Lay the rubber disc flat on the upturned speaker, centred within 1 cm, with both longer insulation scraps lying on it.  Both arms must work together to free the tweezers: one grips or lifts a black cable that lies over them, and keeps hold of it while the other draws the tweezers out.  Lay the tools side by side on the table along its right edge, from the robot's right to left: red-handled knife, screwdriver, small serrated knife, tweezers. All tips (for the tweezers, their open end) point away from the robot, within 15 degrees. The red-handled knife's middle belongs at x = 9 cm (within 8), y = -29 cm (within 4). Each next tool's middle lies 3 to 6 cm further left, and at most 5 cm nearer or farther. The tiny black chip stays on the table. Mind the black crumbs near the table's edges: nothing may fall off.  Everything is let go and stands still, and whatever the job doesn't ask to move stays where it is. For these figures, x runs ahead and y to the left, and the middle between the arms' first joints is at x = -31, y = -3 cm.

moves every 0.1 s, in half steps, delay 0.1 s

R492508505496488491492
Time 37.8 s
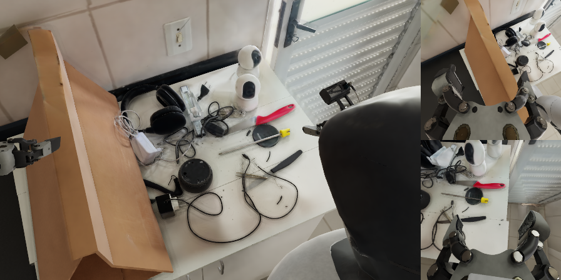C556 R574704403457559569585501552121e654713326 L417637342502561579600502496121e437641230

R486516508493476481492
R487518513491472476487e522448556
R486516515491472476491e525438559
R493514519495472474487
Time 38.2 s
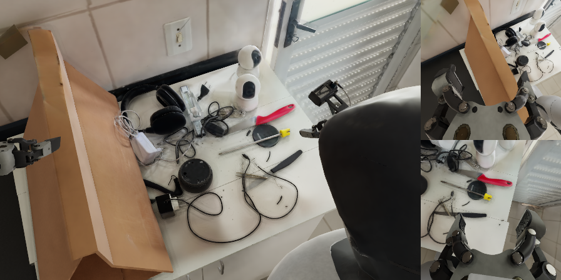C556 R571708404454569555573494568107e654707334 L417637342502561579600502496121e437641230

R491514515492472474491
R487516513491472476487e493452550
R485512514492472479491e493448550
R492514516494472475488
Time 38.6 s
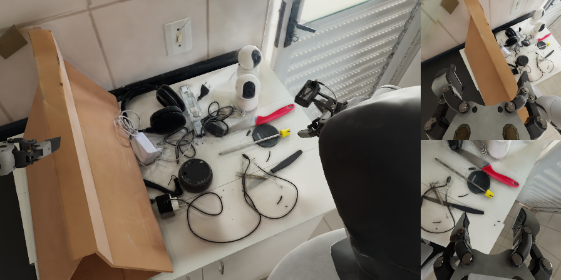C556 R568712406456580541555487583092e653698344 L417637342502561579600502496121e437641230

R489514514491472476492
R481514512490472478488e483440548
R486512515493472477492e486428550
R491510518494472475488
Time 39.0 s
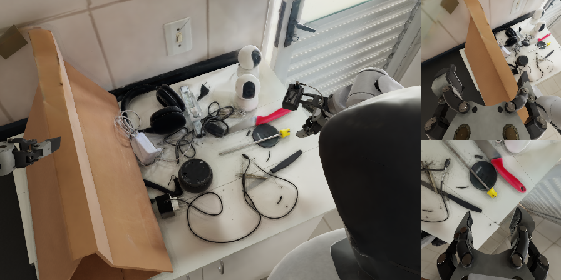C556 R565716407463589527533486593079e649688353 L417637342502561579600502496121e437641230

R491510518492472474491
R485512514491472476487e465430542
R486512515493472477492
R486510515493472477488
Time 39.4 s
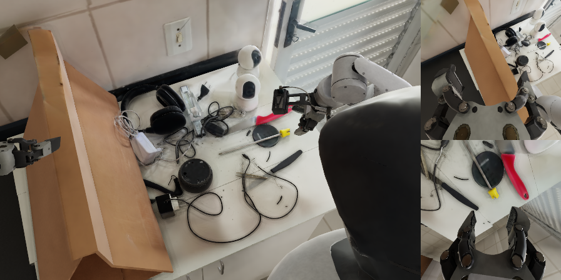C556 R563719409473595515513488598066e644677360 L417637342502561579600502496121e437641230

R485512514491472476491e446432531
R486512515493474477487
R489508514496478479491
R488508509496482484495
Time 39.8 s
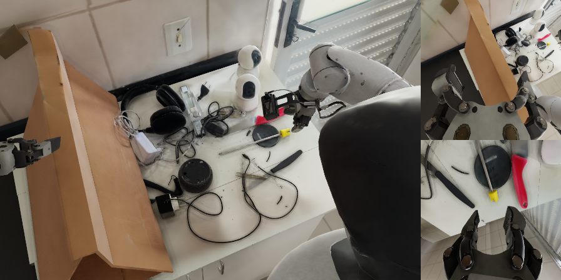C556 R560722412488599505490494599050e634666365 L417637342502561579600502496121e437641230

R492502505498490492500
R494502506500492493491
R494506506498490492491e472468504
R492508505497488489494e464464506
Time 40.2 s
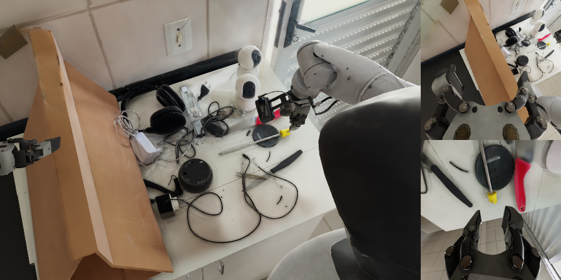C556 R559723412493600502483497599044e628662367 L417637342502561579600502496121e437641230

R495504509497488489500
R494504506496490491500
R496502502499494495500
Re493486500
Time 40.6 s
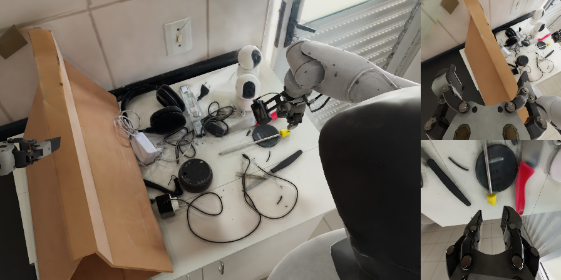C556 R558725413500600500476500597040e622657368 L417637342502561579600502496121e437641230

Re498486499
hold
hold
hold
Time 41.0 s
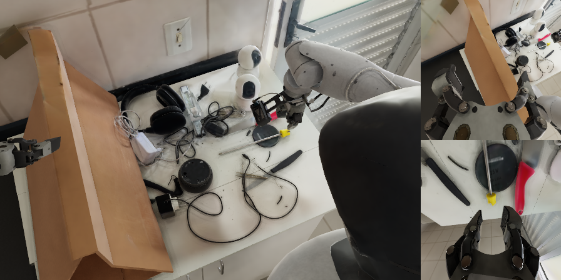C556 R558725413500600500475500597040e621656368 L417637342502561579600502496121e437641230

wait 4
R500530500500496500500
R502560501500492500500
R507562497498494499500
R507542497e496496500
R503530499e493482500
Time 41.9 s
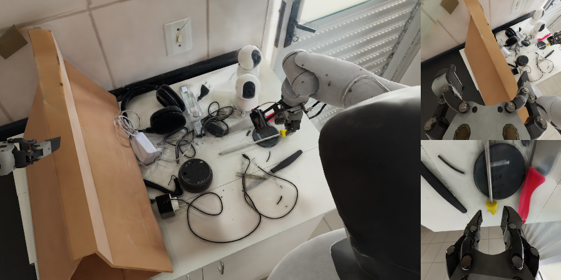C556 R557734413500600499471500596040e621659368 L417637342502561579600502496121e437641230

R507514504502500497460
R504502505501500498460
R501498505500500500473
R501498503500502500478
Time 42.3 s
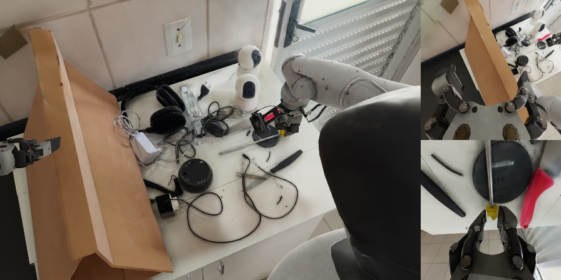C556 R558736413500600499471501596023e620657368 L417637342502561579600502496121e437641230

R500500500502502501478
R502500501502500501478
R513486506
R524472510
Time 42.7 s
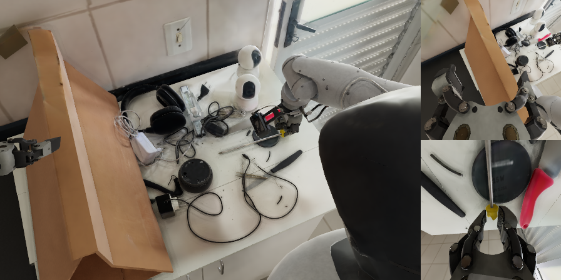C556 R558736413500600500471500596023e621657368 L417637342502561579600502496121e437641230

R522450511
R513438506e508448495
R502458504e500456496
R506482506
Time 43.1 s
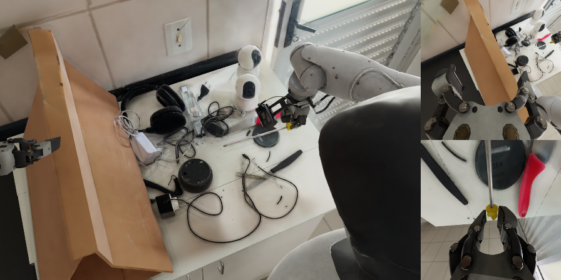C556 R562726415499600500471500596023e623651367 L417637342502561579600502496121e437641230

R501500498
hold
hold
hold
hold
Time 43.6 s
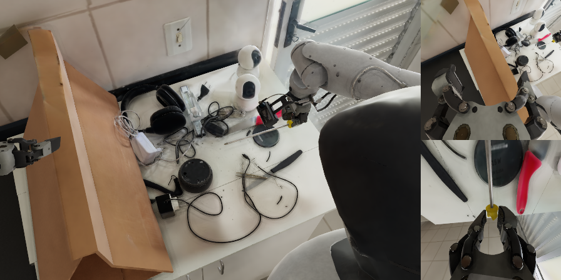C556 R562726415500600500471500596023e623649367 L417637342502561579600502496121e437641230

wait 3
R508500484500516500490
R516500465500532500490
R521500457498536499490
R521498457498534499490e530468490
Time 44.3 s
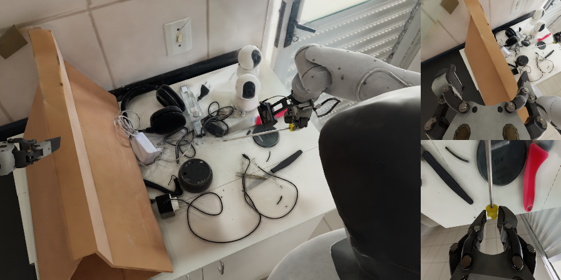C556 R564726409500600500490500599023e628647366 L417637342502561579600502496121e437641230

R520498459500534500490e528464489
R523496462501536498490
R520498459501536498490
R519500458498534499490
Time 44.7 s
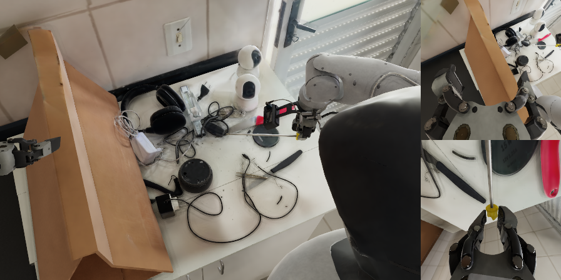C556 R567726402500600500513500599023e633643364 L417637342502561579600502496121e437641230

R519500458498534499490
R519500460500536500490e524478487
R518500459500536500490e523476486
R520498463501536498490
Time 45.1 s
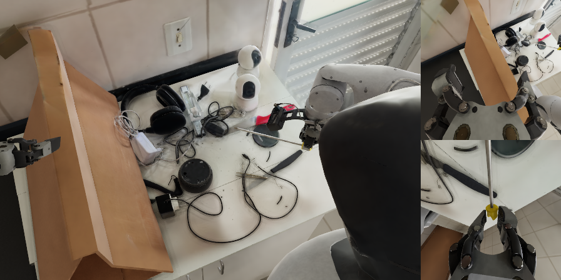C556 R570727393500600500539500592023e639641362 L417637342502561579600502496121e437641230

R518498462500536500490
R518498459499534502490
R518498459499536502490
R518500459500536500490
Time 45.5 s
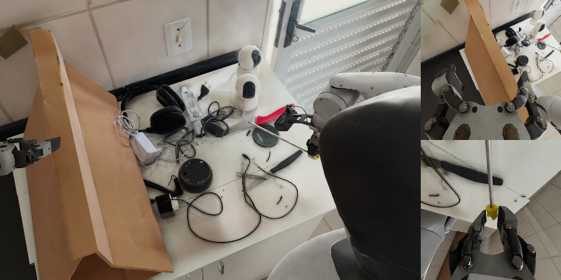C556 R574726386500600500562500578023e644640360 L417637342502561579600502496121e437641230

R518500459500536500490
R516500458499534502490
R516500458499534502490e524498487
R516498458499536502490e524500487
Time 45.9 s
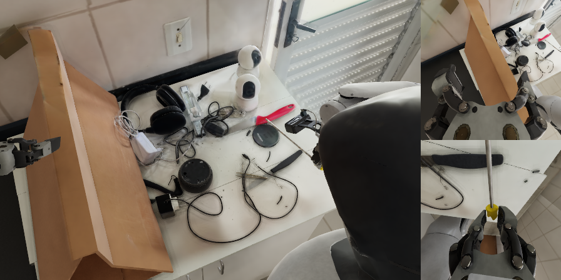C556 R578726377500600500581500559023e650641357 L417637342502561579600502496121e437641230

R519502458498536499490
R517508457500534500490
R510506471500520500490
R510514487500508500490
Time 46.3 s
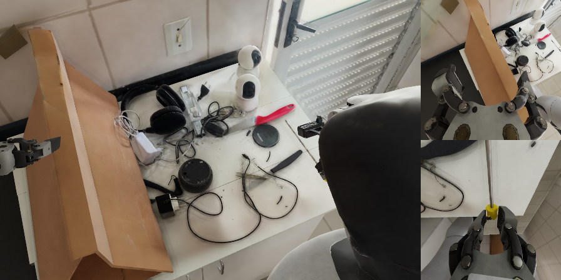C556 R581727369499600500593501537023e654640355 L417637342502561579600502496121e437641230

R503524495500506500490
R505528489498506499490e488488504
R504522493
R503518495501502498490
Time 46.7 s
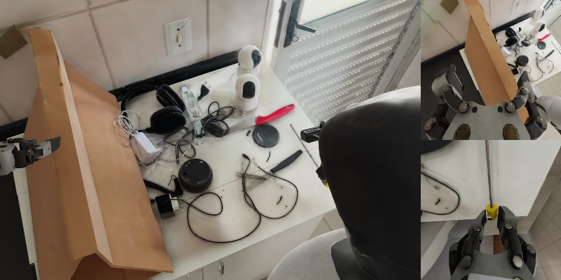C556 R582731368499600500595501532023e653639355 L417637342502561579600502496121e437641230

R501516494
R502514492498502499490
R501514494e486482501
R501514494498504499490e483476501
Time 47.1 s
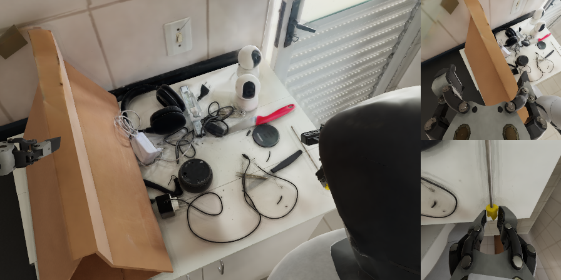C556 R582734367499600500595501531023e652638355 L417637342502561579600502496121e437641230

R503510499
R500506500500500500515
R498502499500500500515
R499502497500500500513
